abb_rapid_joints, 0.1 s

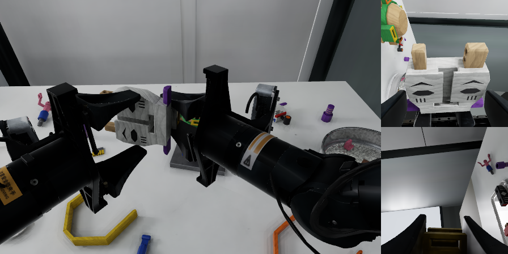R joints 47 82 -34 0 -41 99, 291 5 252, 70 71 -6, -14 6 -99, 33. L joints -51 64 -22 -21 -36 -75, 248 55 259, 77 -64 -8, 8 -2 100, 77. Camera -2 -21 470, 76 1 -65, 0 -100 -1
T_ROB_R: MoveAbsJ [46.7,82.5,-34.2,-0.3,-41.2,98.7], vmax, fine, tool0;
T_ROB_R: g_MoveTo 33.2;
T_ROB_L: MoveAbsJ [-51.2,63.6,-22.4,-21.3,-36.1,-75.1], vmax, fine, tool0;
T_ROB_L: g_MoveTo 77.4;

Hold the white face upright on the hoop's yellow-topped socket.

T_ROB_R: MoveAbsJ [48.4,82.1,-34.0,-2.8,-41.8,97.6], vmax, fine, tool0;
T_ROB_R: g_MoveTo 0.0;
T_ROB_L: MoveAbsJ [-51.5,64.4,-23.6,-22.2,-35.3,-73.9], vmax, fine, tool0;
T_ROB_L: g_MoveTo 35.4;
